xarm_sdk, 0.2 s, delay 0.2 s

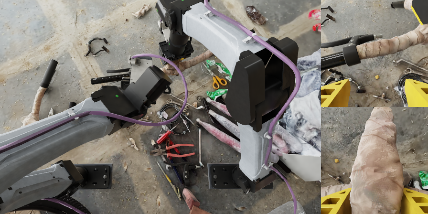R 417 -48 252, 8 6 -99, 33 -94 -3, 45. L 299 62 300, 66 2 -75, -6 -99 -8, 55. Camera 84 0 799, 26 0 -97, 0 -100 0
right.set_servo_cartesian([417.4, -47.7, 252.4, -178.6, -5.7, 19.3])
right.set_gripper_position(410)
left.set_servo_cartesian([298.7, 62.3, 300.3, -173.5, -41.2, -7.7])
left.set_gripper_position(500)

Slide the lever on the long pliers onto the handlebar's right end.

right.set_servo_cartesian([418.9, -53.4, 251.6, -180.0, -5.4, 19.0])
right.set_gripper_position(1)
left.set_servo_cartesian([231.1, 101.0, 282.0, -175.1, -33.2, -6.4])
left.set_gripper_position(494)
